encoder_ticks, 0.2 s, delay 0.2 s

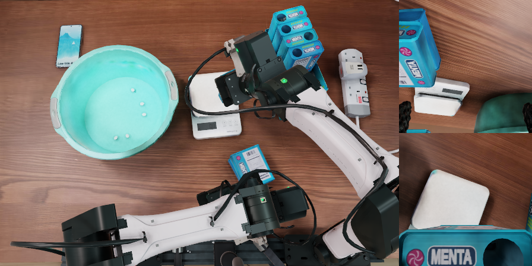R joints 31 96 79 -38 2 3, 385 -37 182, 50 25 -83, 44 -90 0, 80. L joints -78 97 73 -72 -25 80, 132 -5 140, 39 15 -91, -37 93 0, 88. Camera 25 43 903, 30 1 -95, -1 -100 -2
2396,3145,2951,1612,2074,2081,80,1164,3147,2883,1233,1767,2963,88

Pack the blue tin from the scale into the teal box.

2331,2991,2895,1543,2058,2055,39,1164,3147,2883,1233,1767,2963,88
